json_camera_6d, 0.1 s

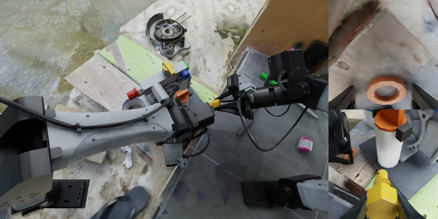R 173 -17 484, -82 14 56, 12 -91 40, 28. L 21 91 552, -3 25 97, -99 13 -6, 55. Camera 692, 0 -39 -92
{"right": {"position": [0.173, -0.017, 0.484], "rotation": [-0.566, -0.390, -0.726, 0.116, -0.910, 0.398], "gripper": 0.028}, "left": {"position": [0.021, 0.091, 0.552], "rotation": [0.138, 0.959, -0.247, -0.990, 0.128, -0.059], "gripper": 0.055}}

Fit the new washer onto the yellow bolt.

{"right": {"position": [0.173, -0.017, 0.484], "rotation": [-0.565, -0.389, -0.727, 0.115, -0.910, 0.398], "gripper": 0.000}, "left": {"position": [0.021, 0.091, 0.552], "rotation": [0.138, 0.959, -0.247, -0.990, 0.128, -0.059], "gripper": 0.015}}
